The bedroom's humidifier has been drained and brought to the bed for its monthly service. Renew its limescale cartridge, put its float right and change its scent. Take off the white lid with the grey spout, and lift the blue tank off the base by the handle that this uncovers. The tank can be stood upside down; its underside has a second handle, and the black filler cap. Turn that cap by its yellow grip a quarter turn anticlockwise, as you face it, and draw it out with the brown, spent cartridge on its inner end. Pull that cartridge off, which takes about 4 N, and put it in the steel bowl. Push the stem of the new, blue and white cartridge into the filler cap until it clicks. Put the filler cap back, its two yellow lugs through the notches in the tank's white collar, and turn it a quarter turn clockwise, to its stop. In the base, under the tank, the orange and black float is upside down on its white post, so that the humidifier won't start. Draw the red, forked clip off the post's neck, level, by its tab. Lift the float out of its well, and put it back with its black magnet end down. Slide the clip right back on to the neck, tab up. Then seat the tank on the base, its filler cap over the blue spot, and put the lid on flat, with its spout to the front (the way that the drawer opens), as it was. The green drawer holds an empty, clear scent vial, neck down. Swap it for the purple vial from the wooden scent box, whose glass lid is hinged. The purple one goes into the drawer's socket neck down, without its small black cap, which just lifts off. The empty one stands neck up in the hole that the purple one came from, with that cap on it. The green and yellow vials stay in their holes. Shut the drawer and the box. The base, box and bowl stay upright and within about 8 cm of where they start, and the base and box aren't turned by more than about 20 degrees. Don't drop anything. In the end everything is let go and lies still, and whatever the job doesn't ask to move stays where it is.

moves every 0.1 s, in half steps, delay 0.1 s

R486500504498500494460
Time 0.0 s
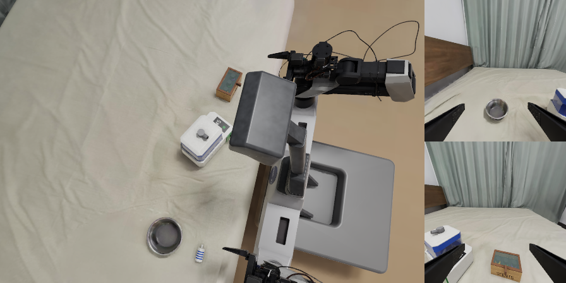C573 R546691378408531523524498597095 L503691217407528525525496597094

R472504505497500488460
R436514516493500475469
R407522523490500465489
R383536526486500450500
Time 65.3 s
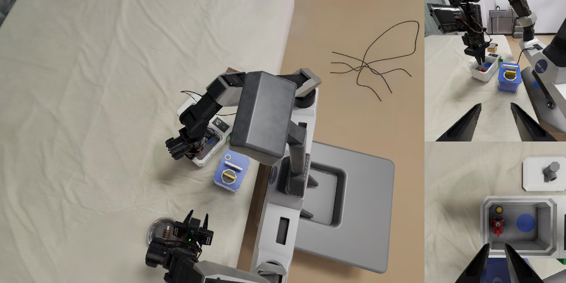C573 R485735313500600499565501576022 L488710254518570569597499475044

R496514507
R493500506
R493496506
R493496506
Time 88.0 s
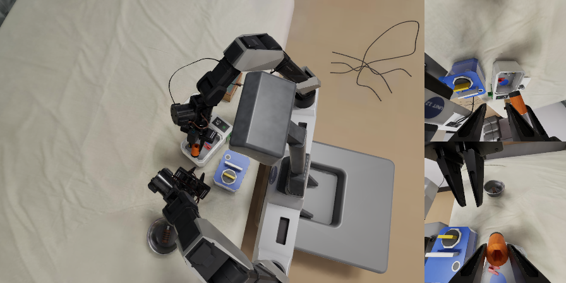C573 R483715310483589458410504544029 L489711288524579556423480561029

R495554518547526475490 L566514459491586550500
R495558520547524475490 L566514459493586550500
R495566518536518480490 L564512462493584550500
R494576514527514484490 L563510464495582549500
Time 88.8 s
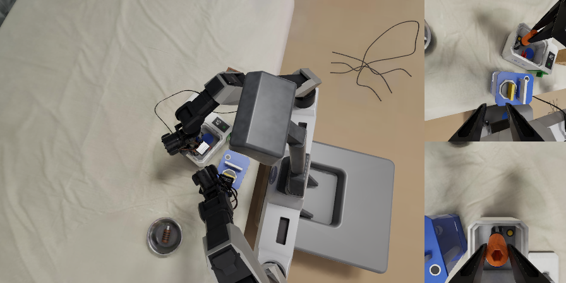C573 R482734316500600500424500565029 L509718273509596525533474591029

R497502505 L510498497502510506500
R497502505 L506498498
R497500505
R497500505
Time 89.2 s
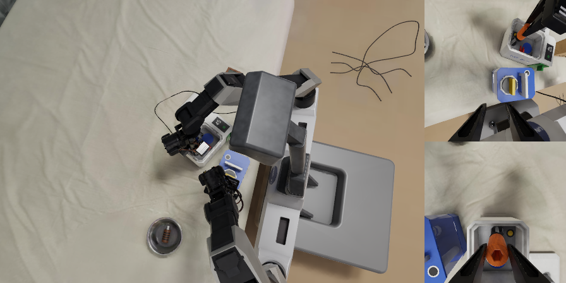C573 R482734316500600500424500564029 L511718272507597524540475588029

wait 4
R499506498
R499512496498500501490
R498512494
R501514498
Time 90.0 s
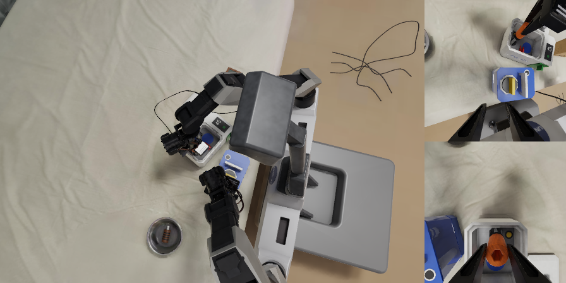C573 R481735316499600500424499565029 L511718272507597524540475588029

R501514498
R502514499
R504516501
R502518499
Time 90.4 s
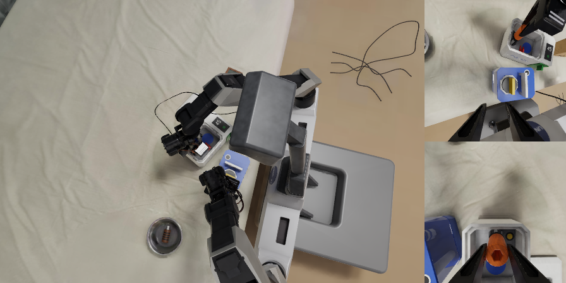C573 R481737316498600500424499565029 L511718272507597524540475588029

R502516499
R502516499
R502518499
R502516499
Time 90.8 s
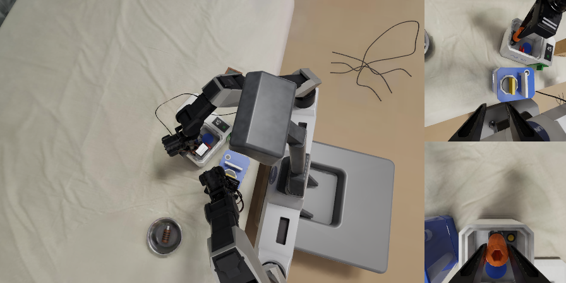C573 R481740316499600500424499565029 L511718272507597524540475588029

R502514499
R501516498
R501516498
R501516498
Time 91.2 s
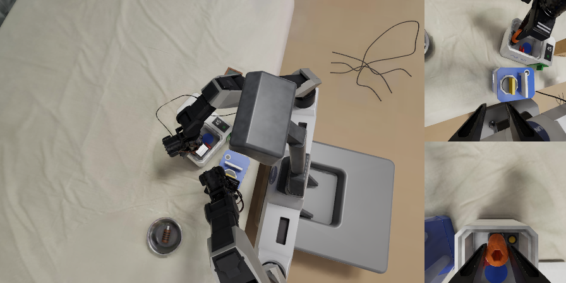C573 R481742316499600500424499565030 L511718272507597524540475588029

R502516499
R502514499
R501516498
R501518498
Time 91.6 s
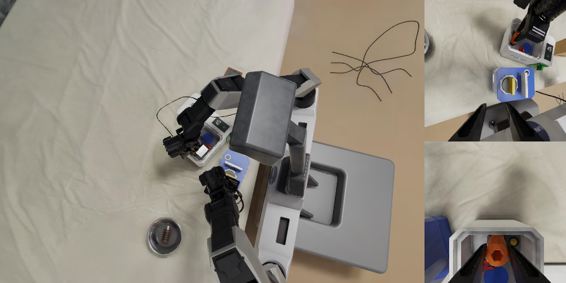C573 R481744316499600500424499565030 L511718272507597524540475588029

R501516498
R501516498
R499516498
R499516498
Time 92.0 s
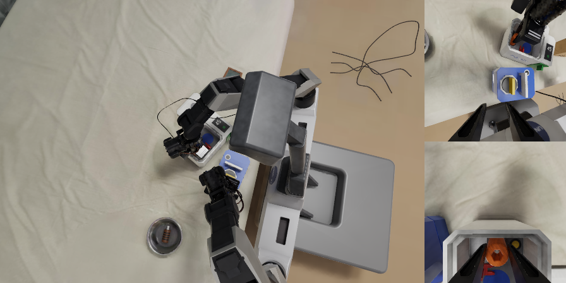C573 R481747316499600500424499565030 L511718272507597524540475588029

R501516498
R501516498
R501514498
R501512498
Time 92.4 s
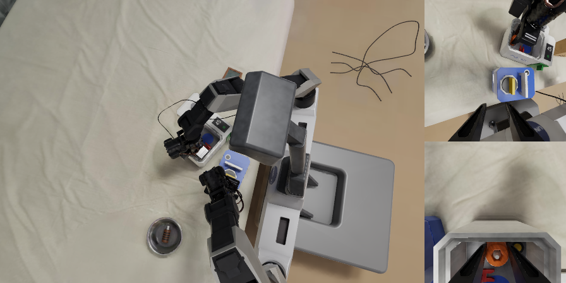C573 R481749316499600500424499565030 L511718272507597524540475588029

R501510498
R499508498
R499506498
hold
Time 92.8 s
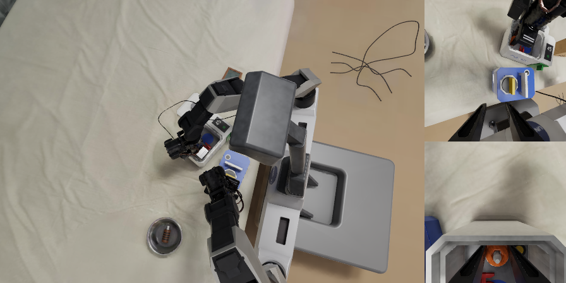C573 R481751316499600500424499565030 L511718272507597524540475588029

hold
hold
R502500499498500501516
R502500499498500501516
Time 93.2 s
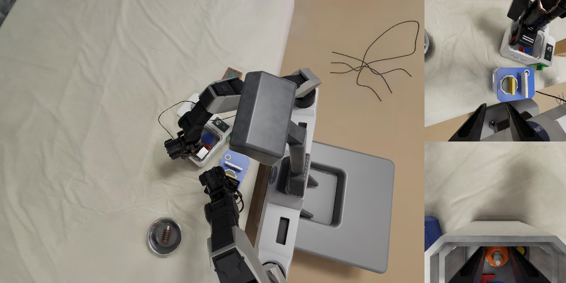C573 R481751316499600500424499565030 L511718272507597524540475588029

R500500500500500500511
hold
hold
hold
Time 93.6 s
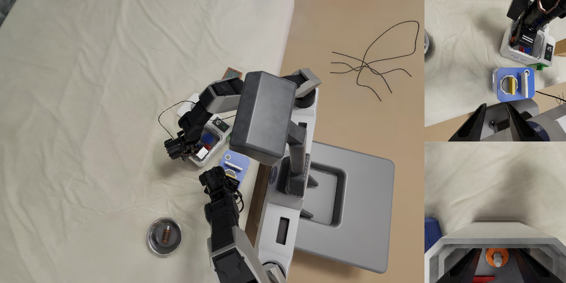C573 R481751316499600499424499565044 L511718272507597525540475588029

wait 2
R499480498
R499462496
R496442495501502502500
R496430495
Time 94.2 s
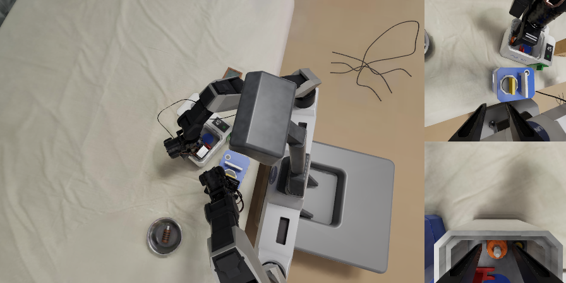C573 R482749317500600500424500564044 L511718272507597525540475588029

R503442495499512502479
R510458497499522502479
R515478500501542502487
R519490501499558502500
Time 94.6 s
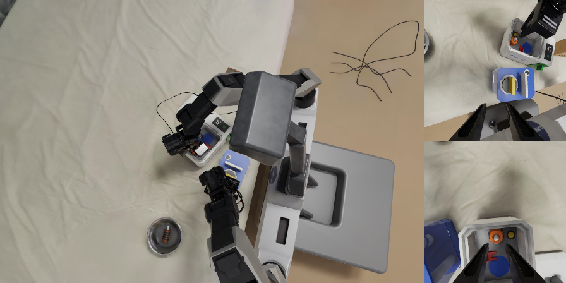C573 R481739317499600500430499572024 L511718272507597525540475588029

R526496503499578502500
R533494507498592501500
R535492507498596501500
R533492507498598501500
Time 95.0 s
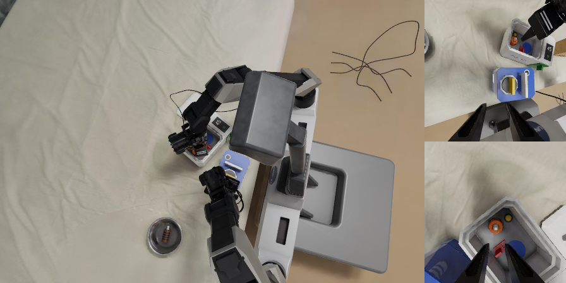C573 R487739318499600500489500599023 L511718272507597525540475588029

R531494508500590500500
R529496507501580502500
R522502506501562502500
R517508508500548500500
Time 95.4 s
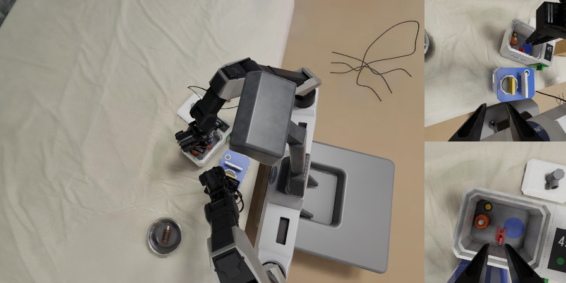C573 R493739320499600501550500587023 L511718272507597525540475588029

R511518503500528500500
R508526500499512498500
R506518498
R504510499
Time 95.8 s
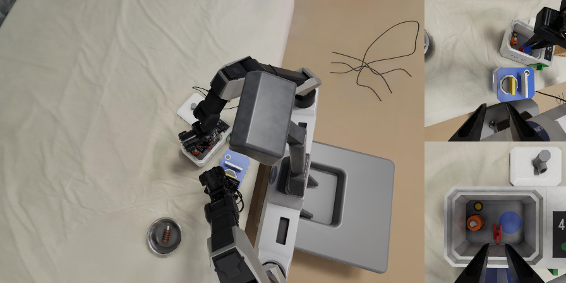C573 R495741321499600500564500577023 L511718272507597525540475588029

hold
hold
hold
R502514499498498501500
R502526501
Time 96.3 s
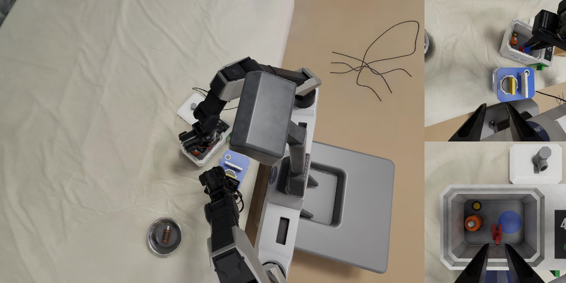C573 R495742321499600500565500576023 L511718272507597525540475588029

R503538503
R503542503
R502534501
R503524503
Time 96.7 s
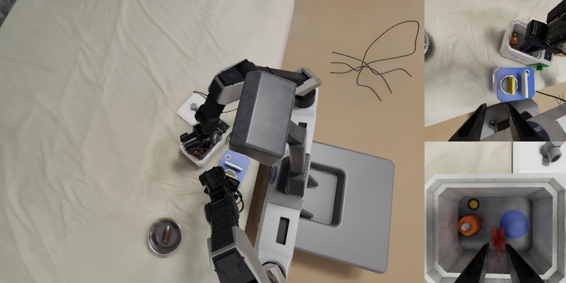C573 R495748321499600499564501576023 L511718272507597525540475588029

R501512502500498500489
R501504502500498500489
R500502500500500500493
hold
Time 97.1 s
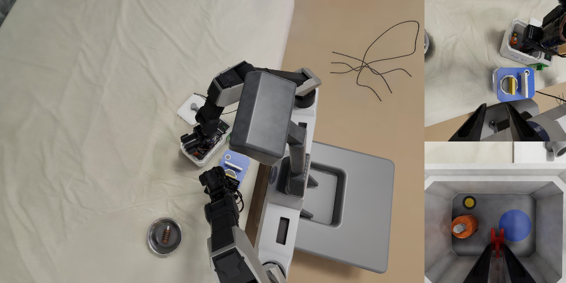C573 R495751321499600500564501577012 L511718272507597525540475588029

hold
hold
hold
R500500500500500500489
R500500500500500500489
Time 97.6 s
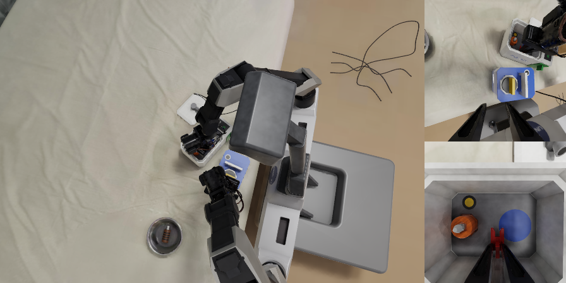C573 R495751321499600500564501577008 L511718272507597525540475588029

hold
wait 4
R498482499
R495466497501500502497
R493460491501500504497
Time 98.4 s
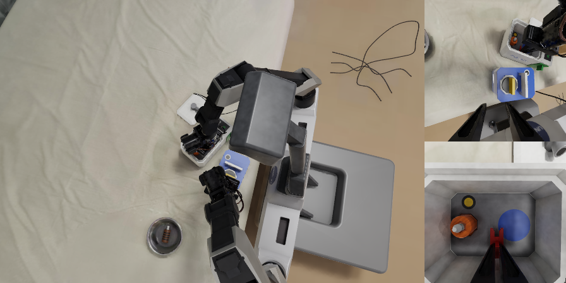C573 R496751321500600500564500577004 L511718272507597525540475588029

R489458484502500506497
R486474473507498509497
R482490464509498510497
R480498456509498510497
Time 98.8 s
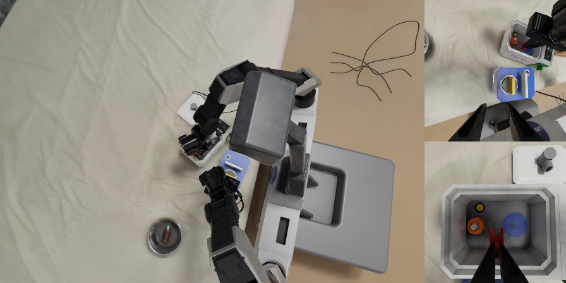C573 R493744320496600503565500576005 L511718272507597525540475588029

R482504457509498510497
R486510464507498509497
R493514473505498505497
R497520488
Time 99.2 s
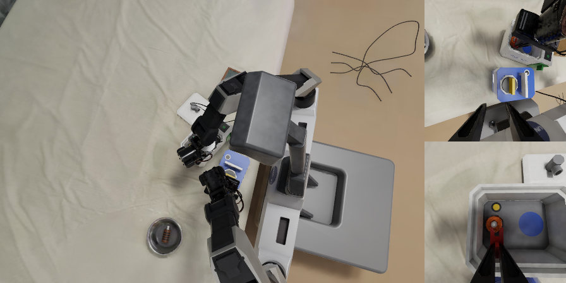C573 R489744313489599508565501576005 L511718272507597525540475588029

R499522498
R501514502
R501506502
hold
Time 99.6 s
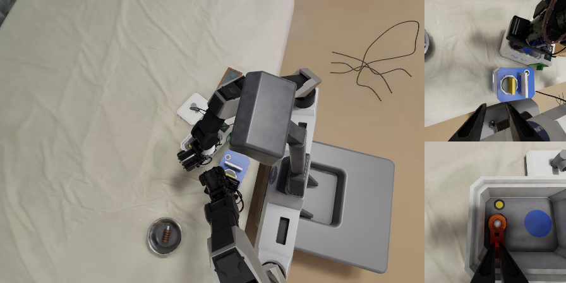C573 R488748311488599509564500577005 L511718272507597525540475588029

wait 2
R497500503501500502497
R491500505
R489498507
R491498511
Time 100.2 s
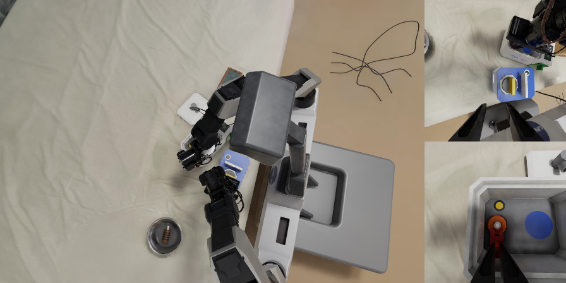C573 R487748312488599509564501577005 L511718272507597525540475588029

R491496511
R489496511
R488496509
R488496509
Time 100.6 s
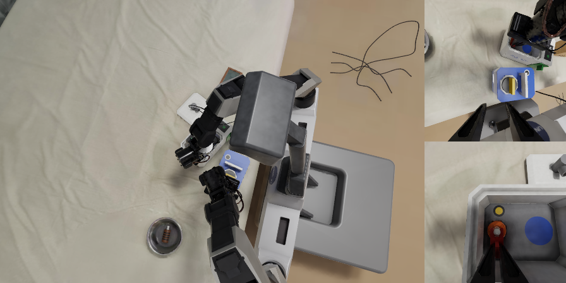C573 R486748313488599510564500577005 L511718272507597525540475588029

R493496506
R495498504
R497498503
R497498503
R497498503
R497498503
R497498503
R497498503
R497500503
hold
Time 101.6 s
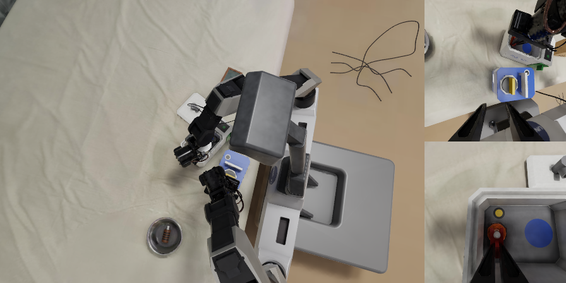C573 R485748314488599509564500577005 L511718272507597525540475588029

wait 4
R499500502499500498517
R499500502499500498517
R500500500499500498512
R508500490
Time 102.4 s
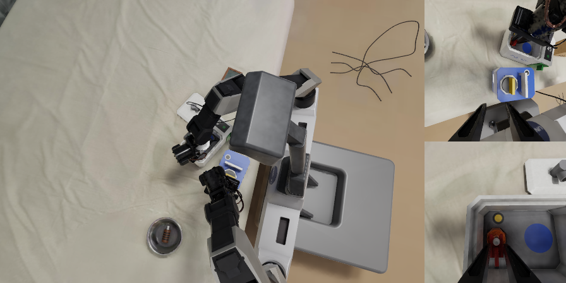C573 R483748316488599510565500576019 L511718272507597525540475588029

R508498490
R506500492
R507500494
R503500497
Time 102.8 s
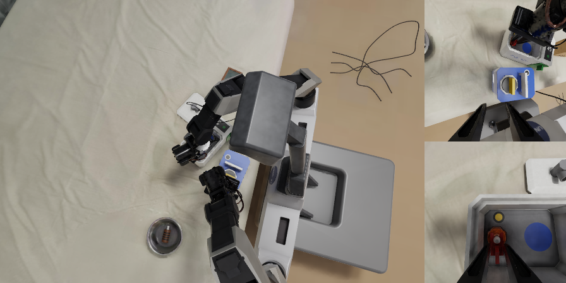C573 R484747315488599510565500576020 L511718272507597525540475588029

hold
R501480496501500502500
R500460494499500504500
R501422498493498506500
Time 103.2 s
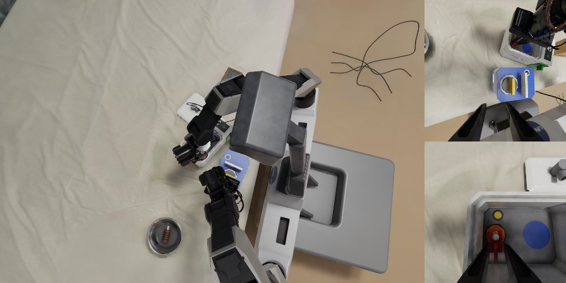C573 R485746315489599510564499577020 L511718272507597525540475588029

R497390505487494506500
R489388528469488515516
R481404545452484523516
R484422569447486525509
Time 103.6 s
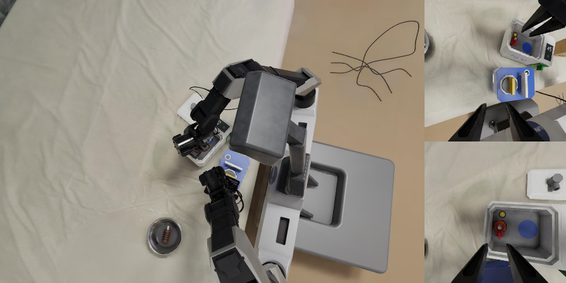C573 R485730315484598493556515582030 L511718272507597525540475588029

R483432573447488525500
R486442570448486523500 L504502514496500501500
R486446568448484523500 L507504525492500502500
R486450570450486522500 L520512559483502505500
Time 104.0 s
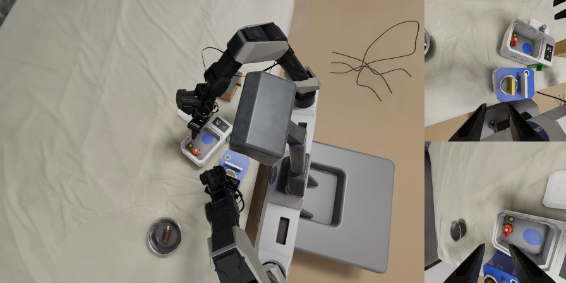C573 R484719323475587458541549577035 L511718272506597524540475588029

R487454572452488521500 L531522583474504505500
R486458568451486520500 L542532600472506504500
R485464566455486517500 L543540598470506504500
R487476558464490512500 L536550577474506503500
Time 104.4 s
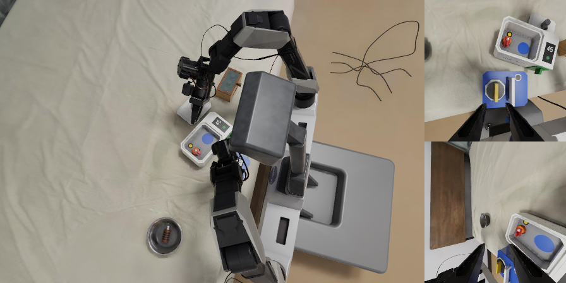C573 R482707334473557422518583554035 L515719288502599510540490591029

R488484549471494508500 L530558556480506503500
R493490533481496505500 L515554523486504502500
R494496524488498503500 L504544505492502500500
R495500514 L499524498
